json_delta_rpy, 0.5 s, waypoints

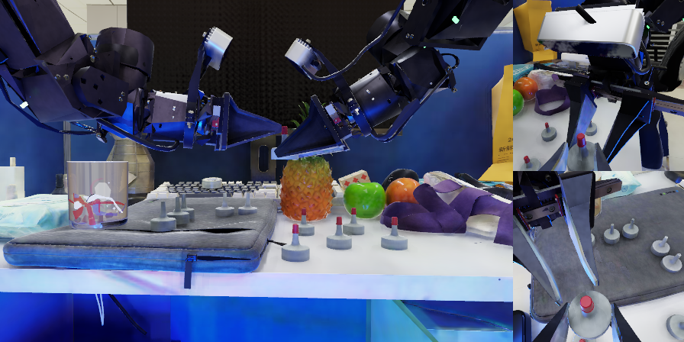R 426 -54 125, 26 83 -49, 95 -31 -2, 32. L 423 -33 153, 18 -98 -8, -98 -18 2, 21. Camera -25 -14 116, 100 -1 -3, -1 -100 0

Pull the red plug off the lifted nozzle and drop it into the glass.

{"right": {"position": {"x": -0.4, "y": 0.0, "z": -0.4}, "rotation": {"roll": -0.1, "pitch": 0.2, "yaw": -0.1}, "grip": 0.00}, "left": {"position": {"x": 5.4, "y": -15.5, "z": -2.6}, "rotation": {"roll": 0.2, "pitch": 0.3, "yaw": 0.7}, "grip": 0.22}}
